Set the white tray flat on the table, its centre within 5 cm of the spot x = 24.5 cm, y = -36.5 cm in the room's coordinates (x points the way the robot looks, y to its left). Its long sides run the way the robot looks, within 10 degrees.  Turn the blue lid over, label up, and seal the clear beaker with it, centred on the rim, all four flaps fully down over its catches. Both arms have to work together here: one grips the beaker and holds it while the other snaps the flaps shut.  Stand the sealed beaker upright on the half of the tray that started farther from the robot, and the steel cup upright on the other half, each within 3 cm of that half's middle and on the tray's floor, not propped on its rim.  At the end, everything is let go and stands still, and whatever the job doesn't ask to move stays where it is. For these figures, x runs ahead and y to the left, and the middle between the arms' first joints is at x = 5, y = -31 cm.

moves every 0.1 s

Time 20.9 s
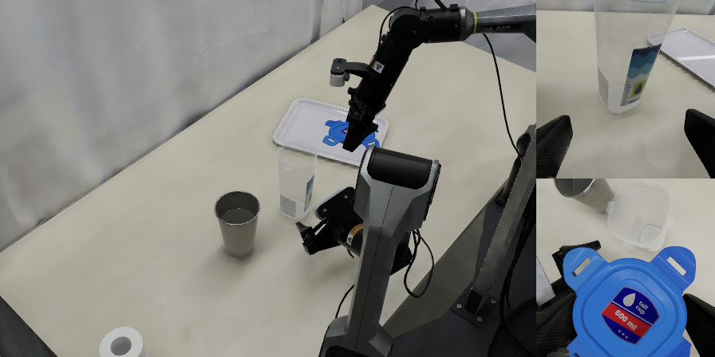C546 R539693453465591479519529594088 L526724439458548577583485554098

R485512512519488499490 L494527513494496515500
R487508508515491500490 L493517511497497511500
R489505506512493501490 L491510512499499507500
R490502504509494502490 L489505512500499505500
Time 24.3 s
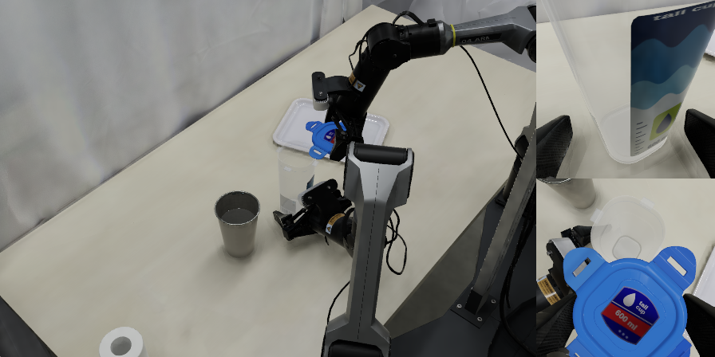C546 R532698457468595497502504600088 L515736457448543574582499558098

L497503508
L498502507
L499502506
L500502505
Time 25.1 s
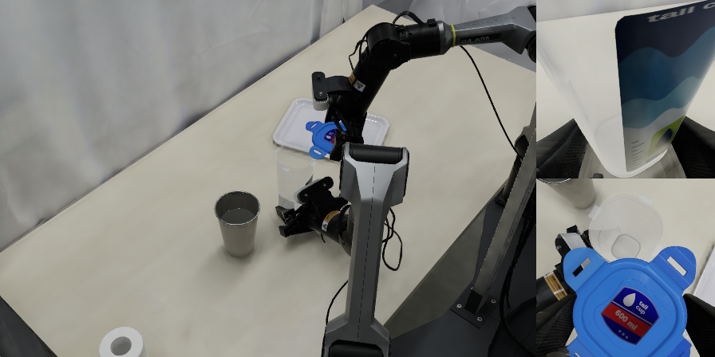C546 R532698457468595497502504600088 L514737458448544574582499558068

L501500502500500499460
L501500501500500499460
L501500501500500499460
L501500500500502499490
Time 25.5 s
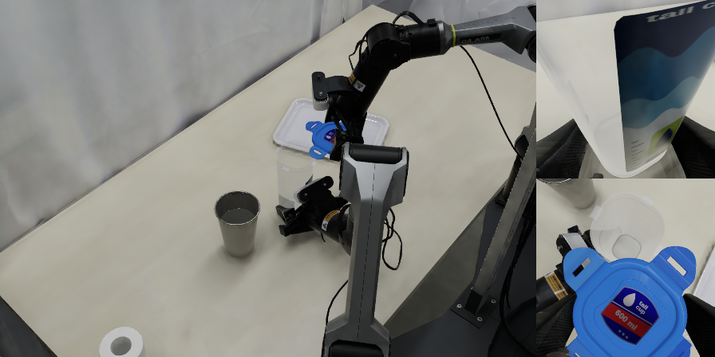C546 R532698457468595497502504600088 L514737459449544574582499557068

L501500500500504500490
L501500500501508500490
L501499499502512500490
L501498498503516501490
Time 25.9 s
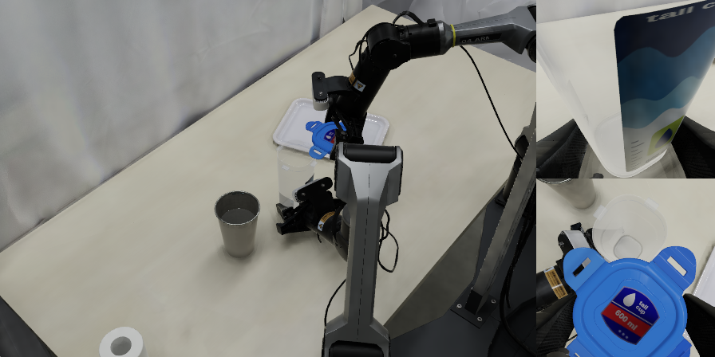C546 R532698457468595497502504600088 L515737460456543579587499549068

L502498498503518501490
L501498498502512501490
L501499498501506500490
L500499498
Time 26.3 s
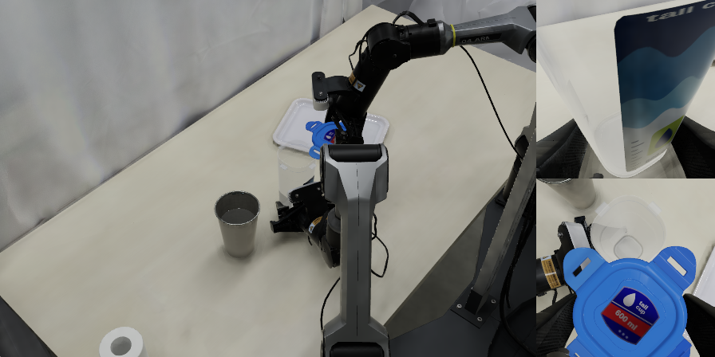C546 R532698457468595497502504600088 L515737460467542585593499537068

L499499497
L499499497
L500499497
L500499498
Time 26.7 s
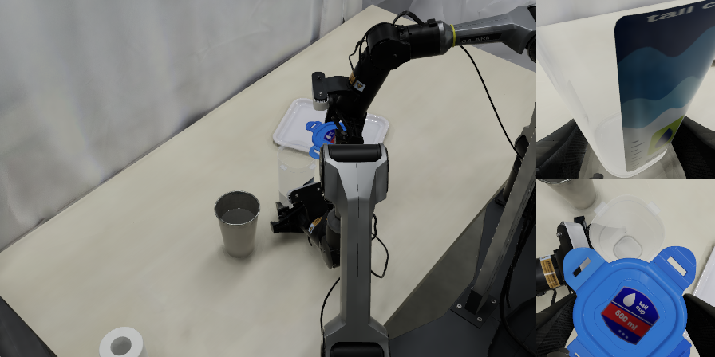C546 R532698457468595497502504600088 L515737459467542585593499537068

hold
hold
hold
R496503500500500503490
R491506499500500505490
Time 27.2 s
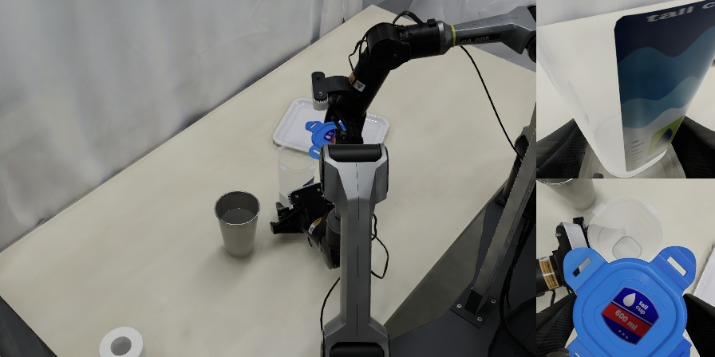C546 R531698457467594497502504600088 L515737459467542585593498537068

R481512497500501509490
R474518496500501512490
R473521496500501511490
R475521497499501509490
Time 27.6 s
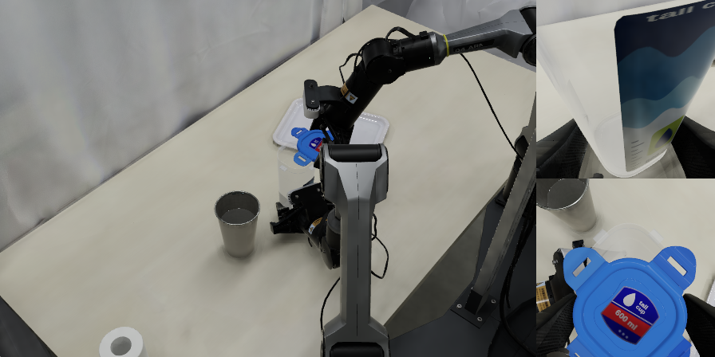C546 R523703456456590498501503600088 L515737459467542585593498537068

R479516498499501505490
R482512499
R483506499
R482501499
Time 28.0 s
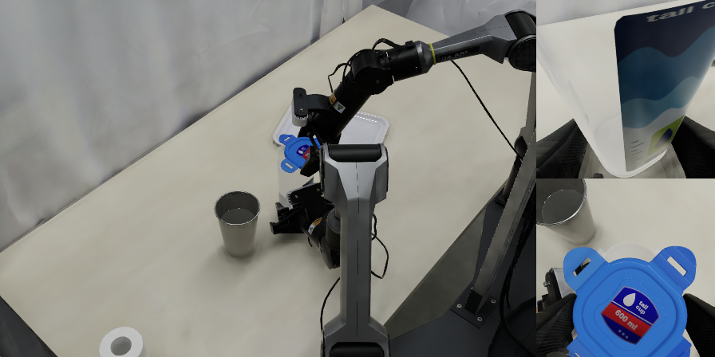C546 R517707455454589497502504600088 L515737459467542585593498537068

R488501500
R491503500500500499490
R493504500500500497490
R493504500500500496490
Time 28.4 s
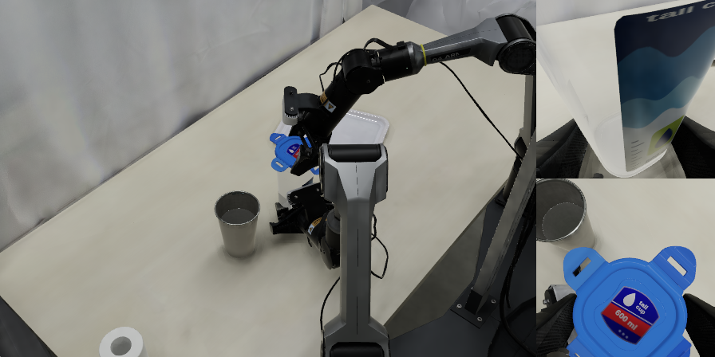C546 R513706455453588497502504600088 L515737459467542585593498537068

R497505500500501497490
R499506499500500493490
R498507500500500490490
R501507500500500489490
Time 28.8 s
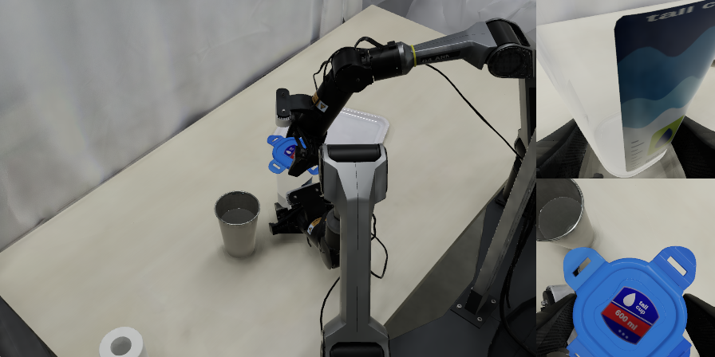C546 R512707455461592498502503600088 L514737459467542584592497538068

R505506500500501491490
R505505500500501494490
R504504500500500497490
R503503500
